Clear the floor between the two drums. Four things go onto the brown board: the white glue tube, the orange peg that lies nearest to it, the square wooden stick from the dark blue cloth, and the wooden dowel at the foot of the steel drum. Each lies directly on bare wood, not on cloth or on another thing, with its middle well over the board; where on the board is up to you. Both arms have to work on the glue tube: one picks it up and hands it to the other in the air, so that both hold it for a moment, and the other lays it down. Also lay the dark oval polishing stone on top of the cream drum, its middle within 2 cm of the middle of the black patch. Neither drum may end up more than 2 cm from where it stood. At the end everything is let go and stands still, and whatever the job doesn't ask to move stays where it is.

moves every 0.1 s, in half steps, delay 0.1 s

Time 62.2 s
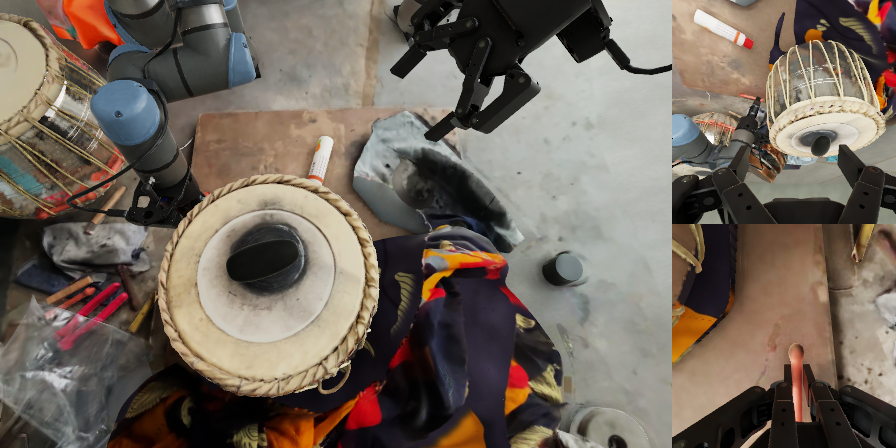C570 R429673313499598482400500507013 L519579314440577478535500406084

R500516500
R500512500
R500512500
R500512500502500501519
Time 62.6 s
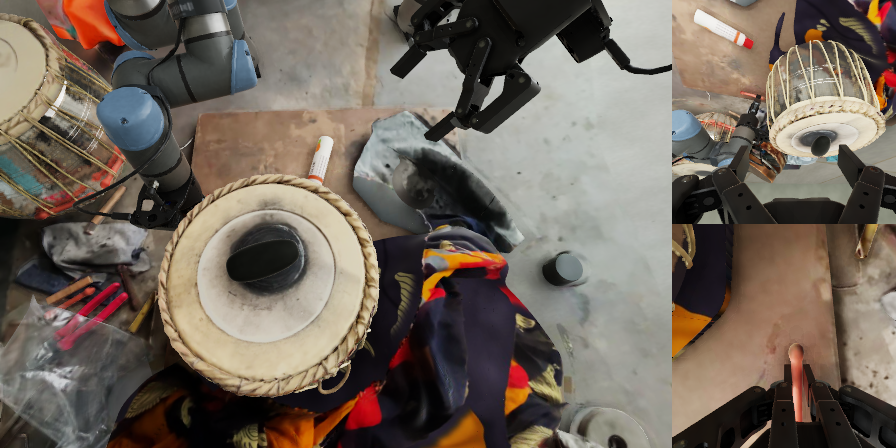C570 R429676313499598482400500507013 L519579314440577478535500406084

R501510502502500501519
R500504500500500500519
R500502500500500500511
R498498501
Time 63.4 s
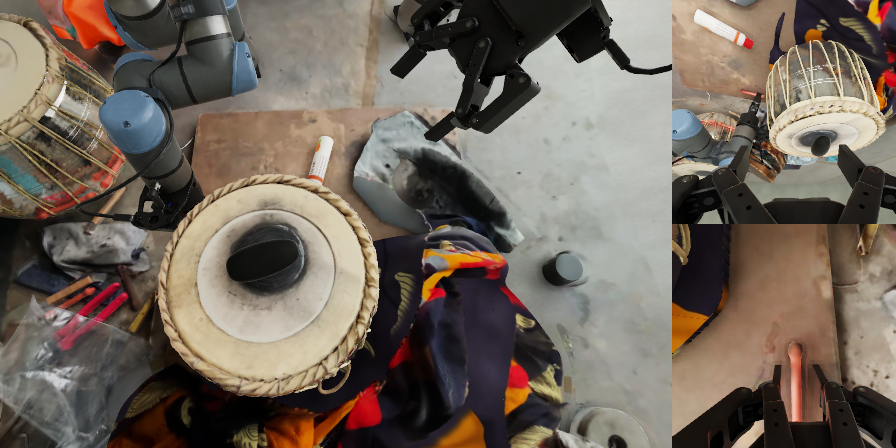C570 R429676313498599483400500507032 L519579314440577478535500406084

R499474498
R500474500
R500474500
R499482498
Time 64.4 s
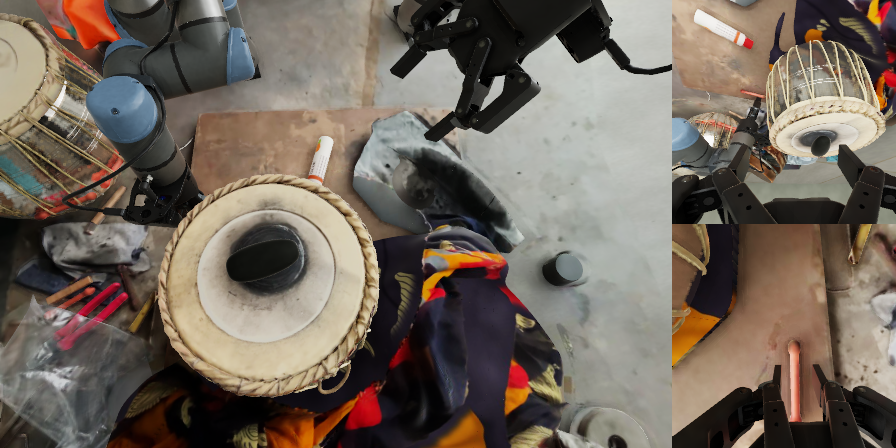C570 R429670313498599483400500508032 L519579314440577478535500406084

R430504438513544494500
R390510415519564493500
R357516406525578491500
R331524411527584493500
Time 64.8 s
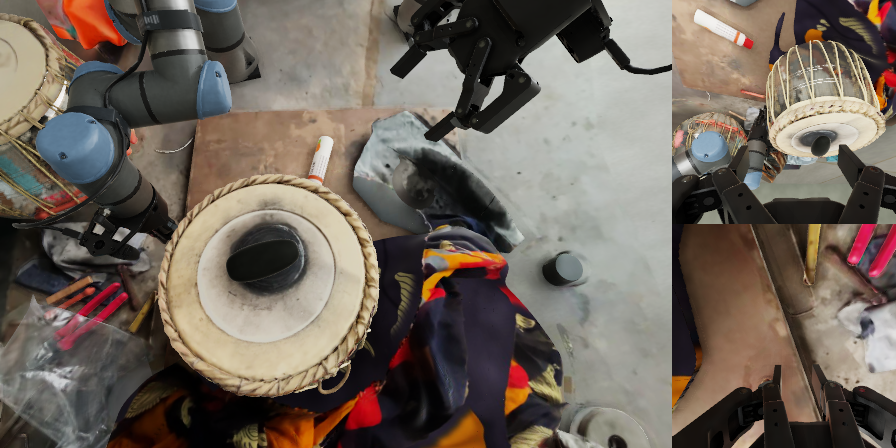C570 R415671301498600492407501537032 L519579314440577478535500406084

R319530426527584493500
R326532447523576494500
R355530468519562495500
R405522486512538497500
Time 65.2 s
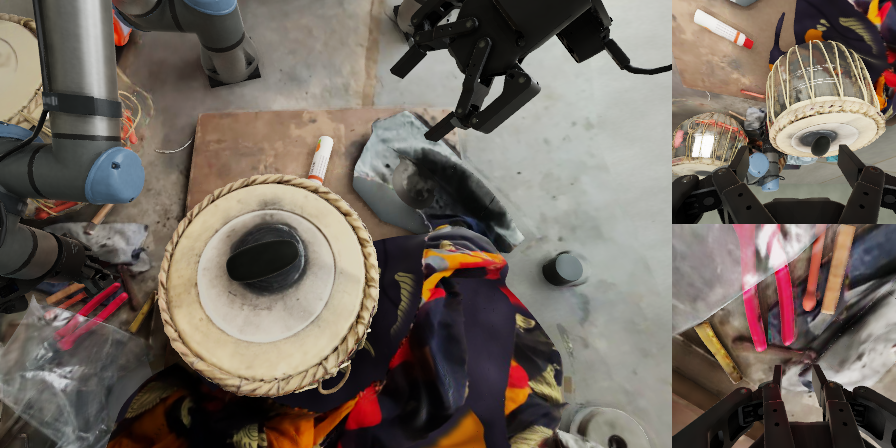C570 R384675288503600508437495577032 L519579314440577478535500406084

R457512495506516498500
R490504501
hold
hold
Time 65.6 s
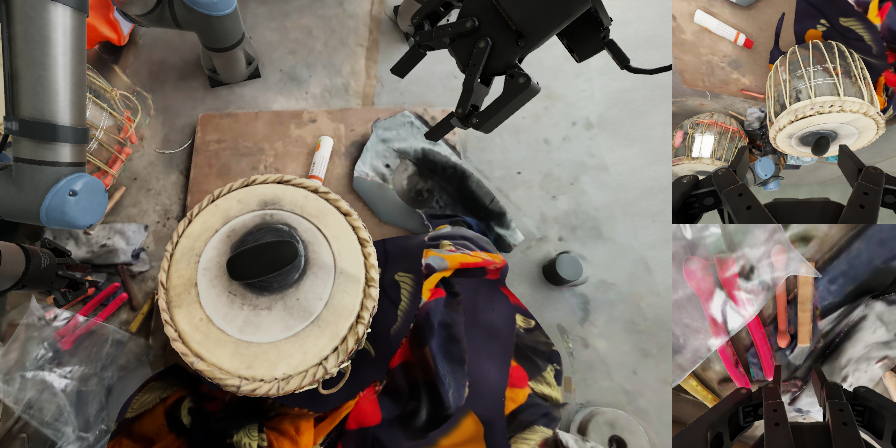C570 R375677287505599511446493584032 L519579314440577478535500406084

hold
R497512503500500500489
R491520506500498500489
R493518506500498500489
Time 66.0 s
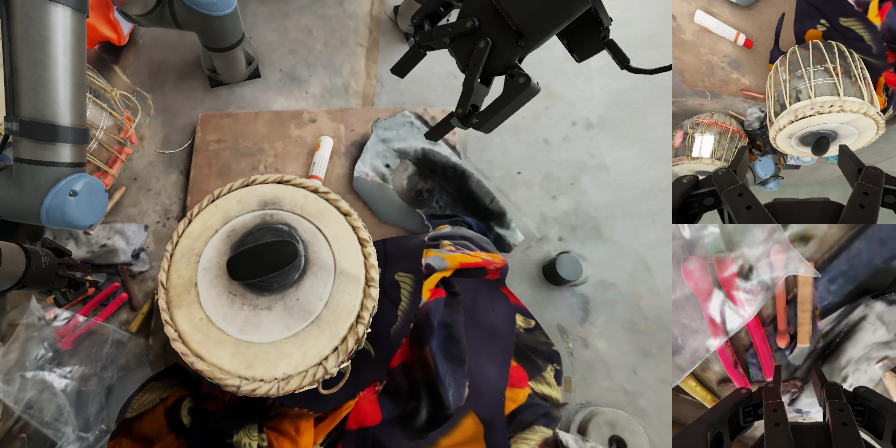C570 R375678287505599511446493584027 L519579314440577478535500406084

R497518503
R500520500
R500522500
R500520500
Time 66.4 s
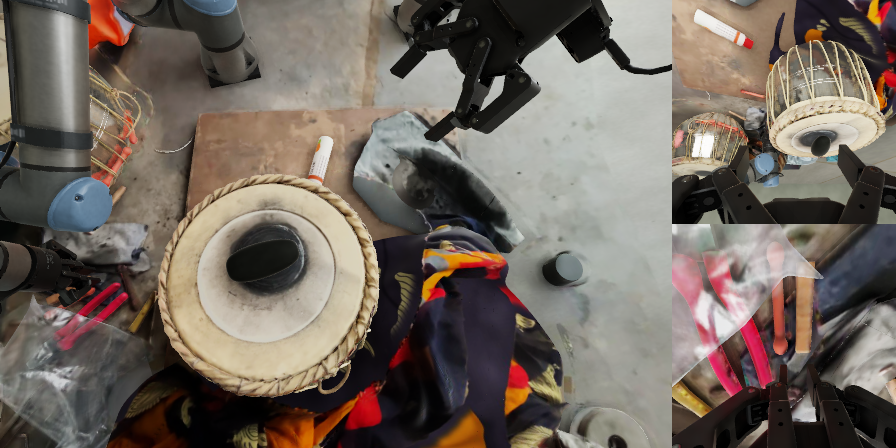C570 R374681287505599511446493584021 L519579314440577478535500406084

R500520500
R500518500
R499516502
R499514502
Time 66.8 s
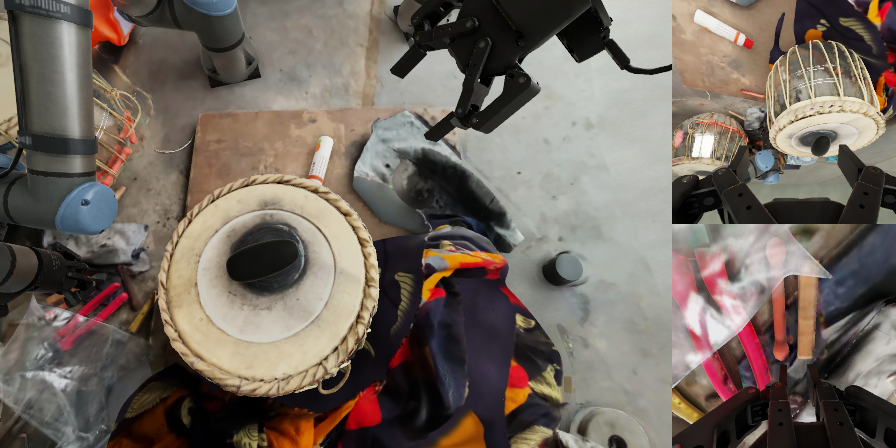C570 R374684287505599511446493584021 L519579314440577478535500406084

R495510505
R493506506
R494502508
R493500506
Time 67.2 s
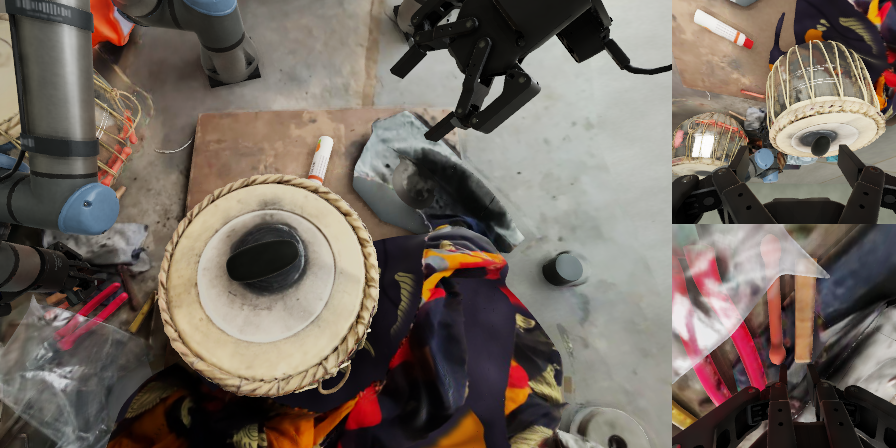C570 R373686288505599512446493584021 L519579314440577478535500406084

R493500506
R492498500
R493496498
R493496496
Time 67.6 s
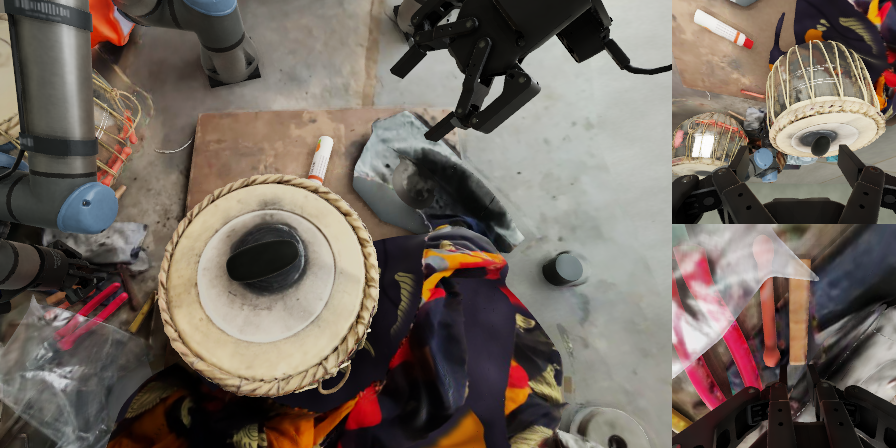C570 R372686289505599512446493584021 L519579314440577478535500406084

R495498497
R495500495
R495502497
R495502497
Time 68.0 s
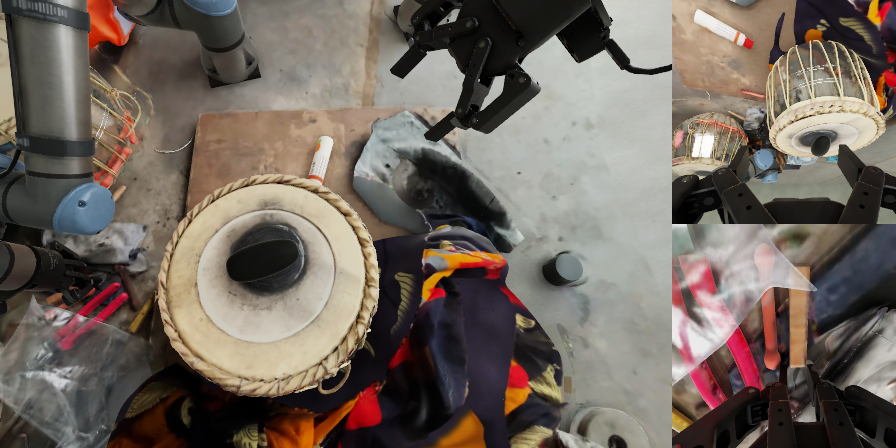C570 R372686288505599511446493584021 L519579314440577478535500406084

R495500497
R495500495
R493500496
R493502498
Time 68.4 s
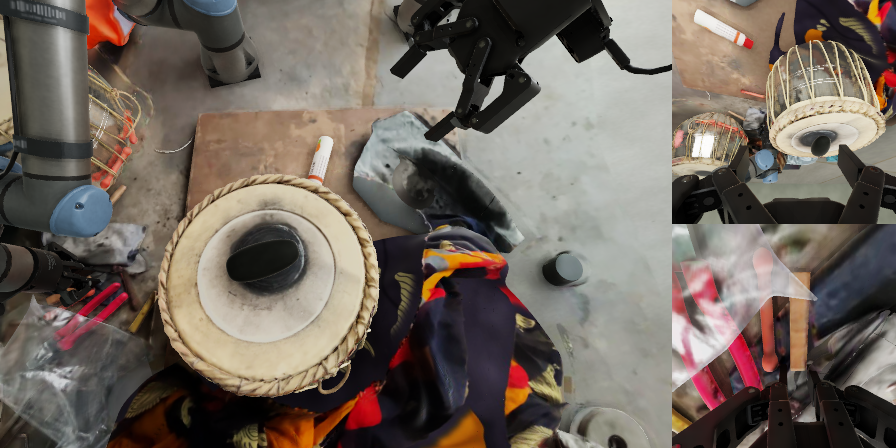C570 R371686288505599511446493584021 L519579314440577478535500406084

R495502497
R495502497
R497500497
R496500499
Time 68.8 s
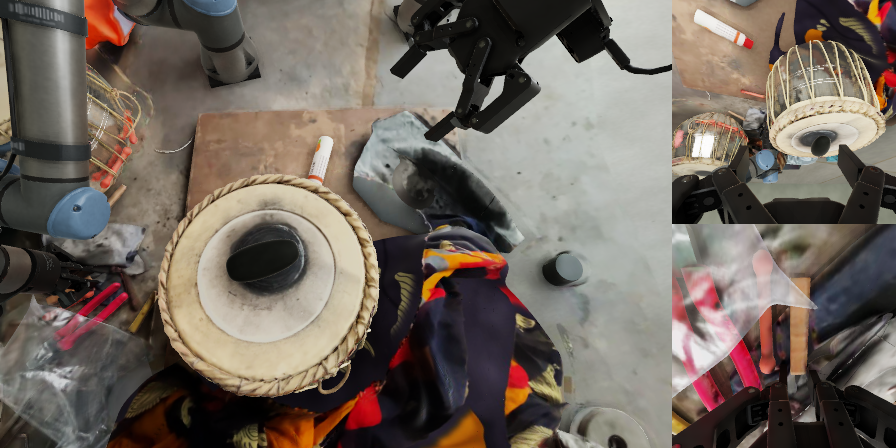C570 R370686287505599511446493584021 L519579314440577478535500406084

hold
hold
hold
hold
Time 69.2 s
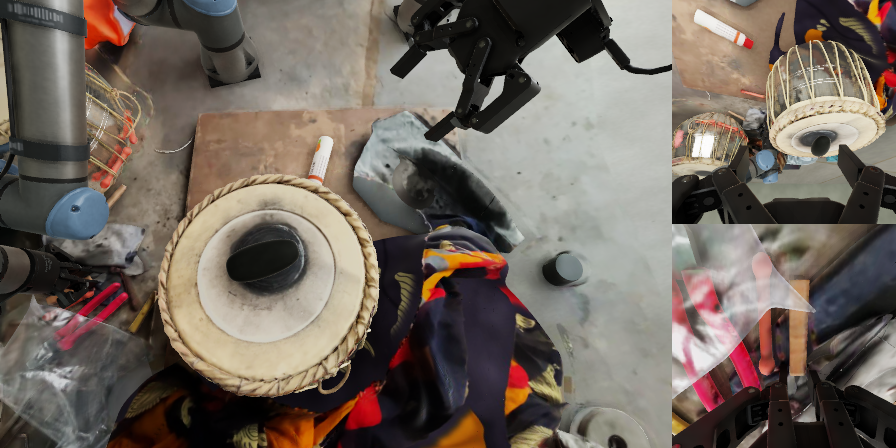C570 R370686287505599511446493584021 L519579314440577478535500406084

hold
hold
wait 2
R495500497
R490500492
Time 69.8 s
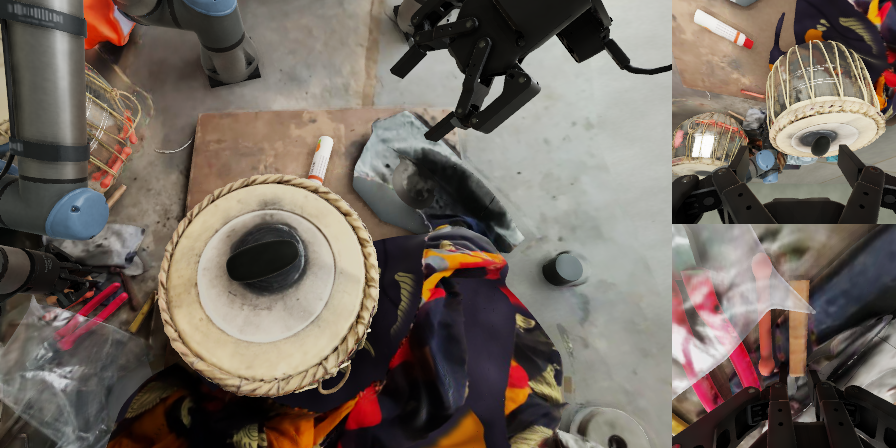C570 R369686287505599511446493584021 L519579314440577478535500406084

R490500492
R495500495
R498500501500500500479
R500500500500500500479
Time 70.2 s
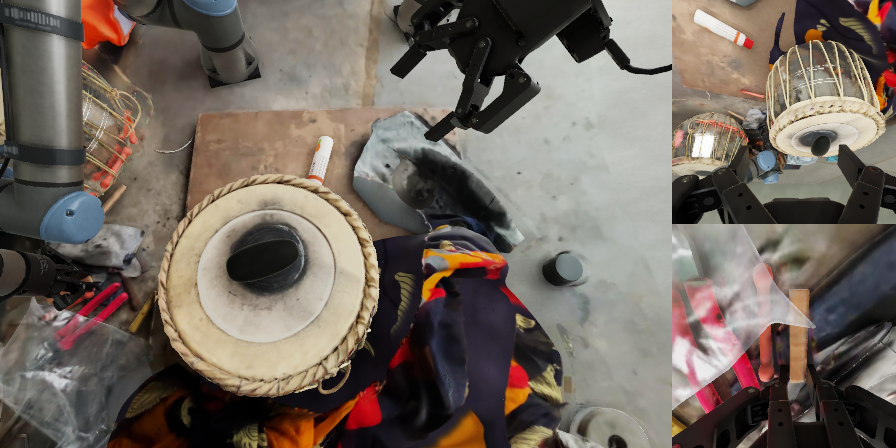C570 R368686286505599511446493584021 L519579314440577478535500406084

R500500500500500500480
R500500500500500500485
R500500500500500500485
R500500500500500500485
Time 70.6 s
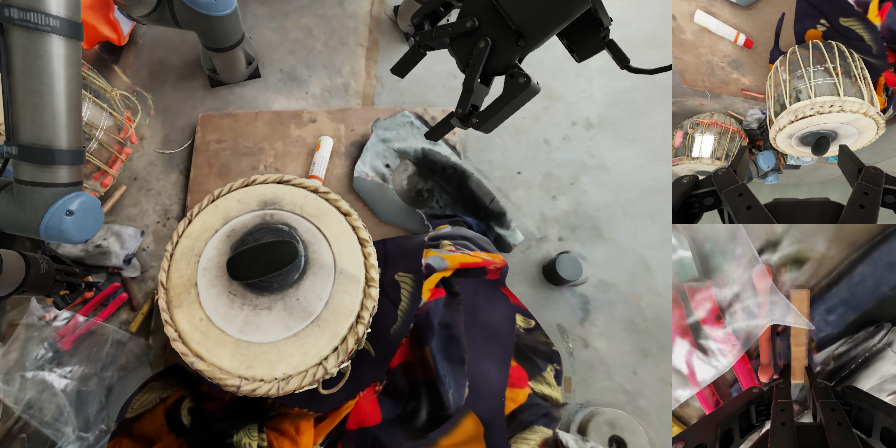C570 R368686286505599511446493584015 L519579314440577478535500406084

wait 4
R500496500
R500492500
R501484502
R499476502
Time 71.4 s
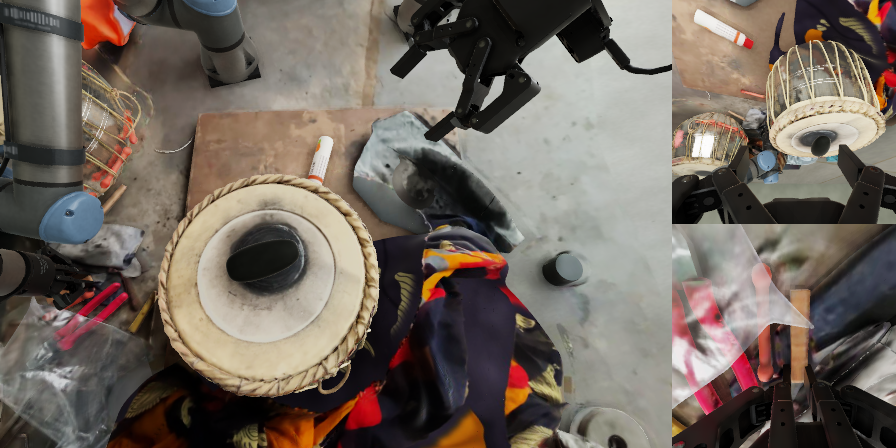C570 R368686286505599512446492584015 L519579314440577478535500406084

R503470510
R506472515
R507482512
R509484512
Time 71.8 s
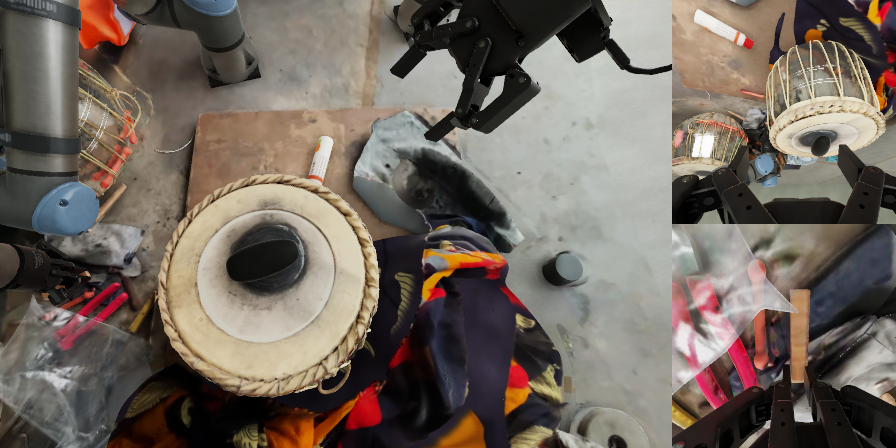C570 R368682288505599512446493584015 L519579314440577478535500406084

R510480516
R508482514
R510482514
R510482516
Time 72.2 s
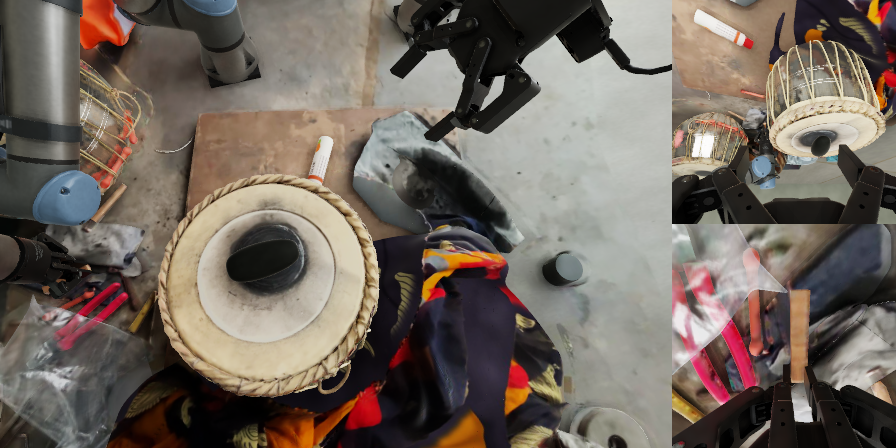C570 R370679291505599512446493584015 L519579314440577478535500406084

R510482514
R504490507
R502496499
R502496499
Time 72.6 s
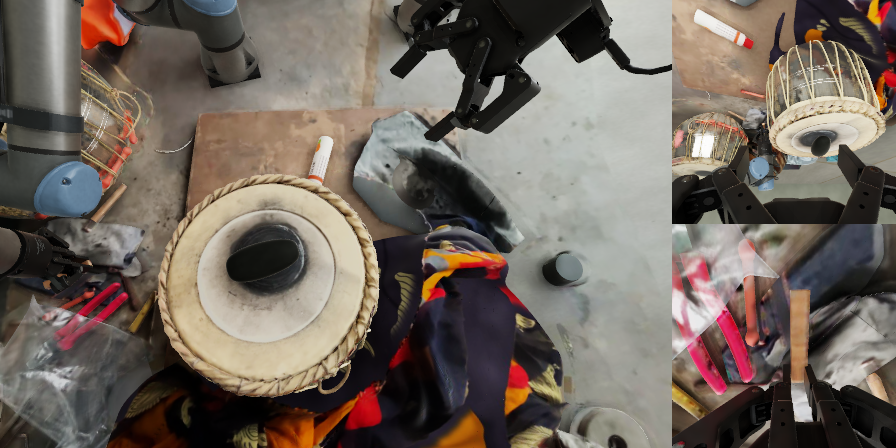C570 R371678293505599512446493584015 L519579314440577478535500406084

R502496499
R502496499
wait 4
R517496502500498500490
R565486510500490500490
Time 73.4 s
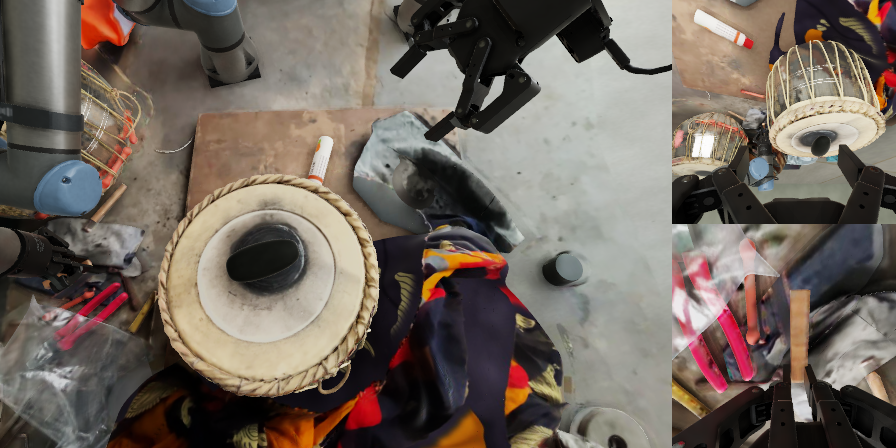C570 R372677293505599512445493584015 L519579314440577478535500406084

R629474526500480500490
R688466551500468500490
R723464581500460500490
R736466615500454500490
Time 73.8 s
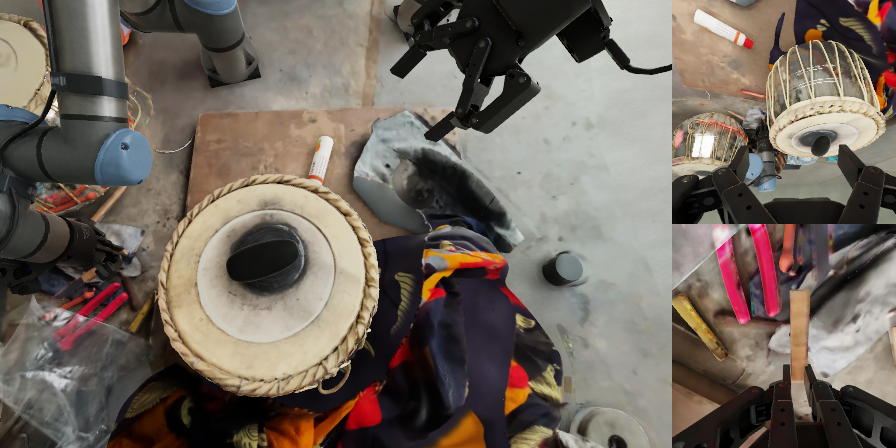C570 R397673299503599512434492575015 L519579314440577478535500406084

R725474645499452498490
R700486666499452498490
R662498674500454500490
R623506668500456500490
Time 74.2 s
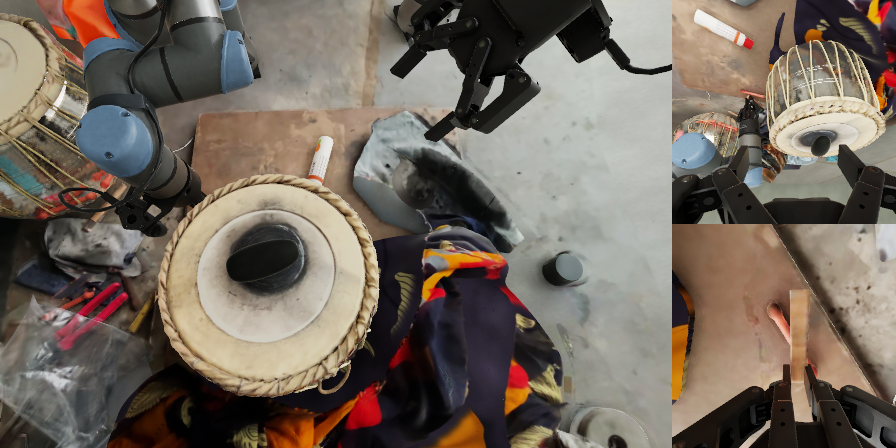C570 R436669327500599513415493551015 L519579314440577478535500406084

R585512647498462501490
R553514614500470500490
R529512571500482500490
R512506530500492500490
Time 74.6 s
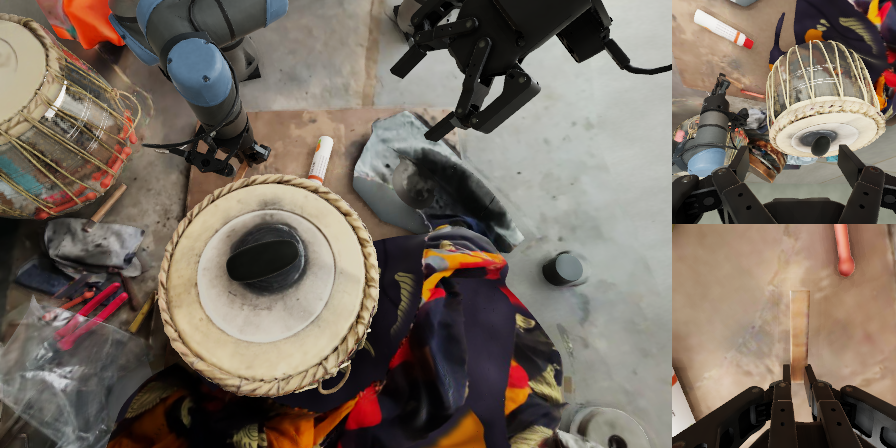C570 R452670352497599512405493531015 L519579314440577478535500406084

R502502508
hold
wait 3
R500510500
R500518500
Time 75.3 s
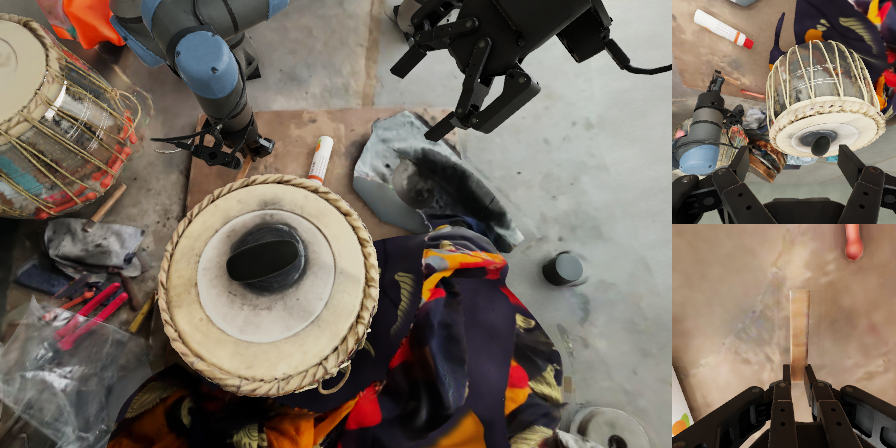C570 R453671354496599512405493529015 L519579314440577478535500406084

R500524500
R500524500
R500516500
R500514500
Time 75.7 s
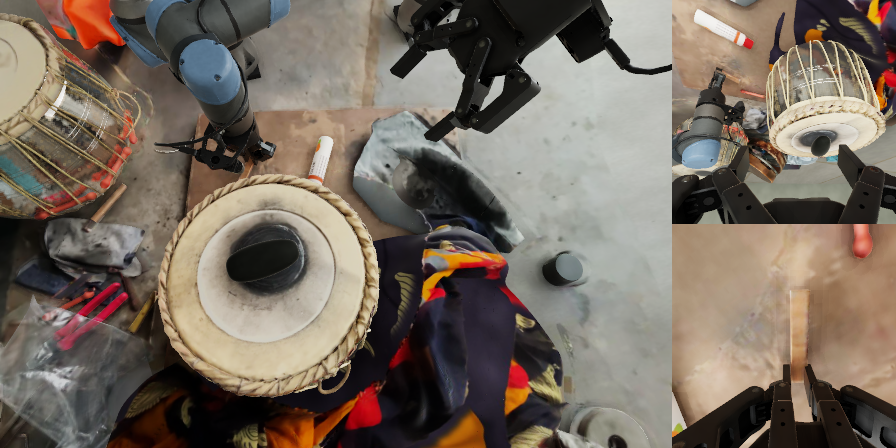C570 R453675354496599512404493529015 L519579314440577478535500406084

R500512500
R500512500500500500517
R498508501500500500517
R500504500500500500517
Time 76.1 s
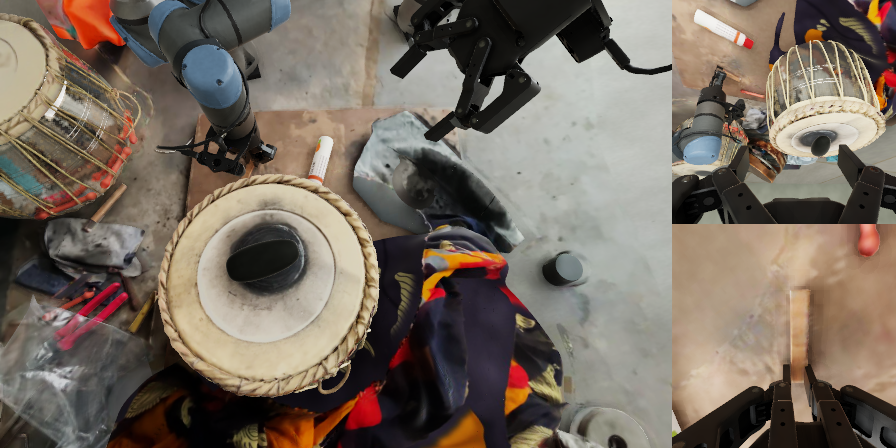C570 R453677354497599512404493529019 L519579314440577478535500406084

R500504500500500500510
R500498500
R500494500
R498484501
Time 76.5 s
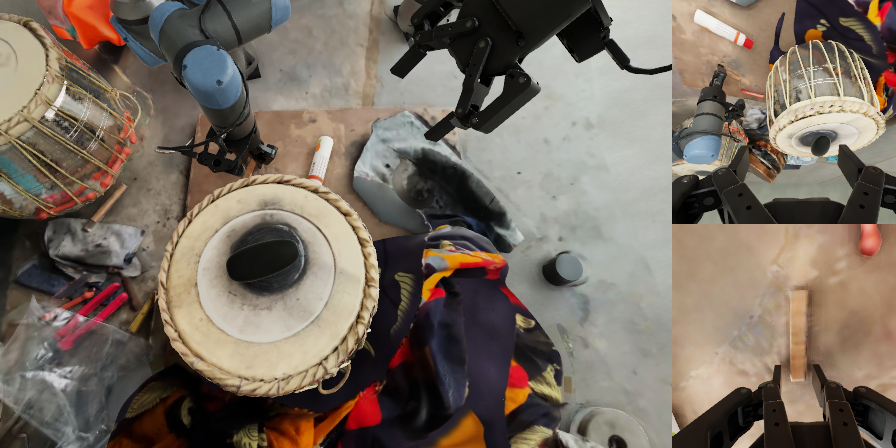C570 R453677354497599512404493529032 L519579314440577478535500406084

R499478498
R499474498
R502474499
R502474499
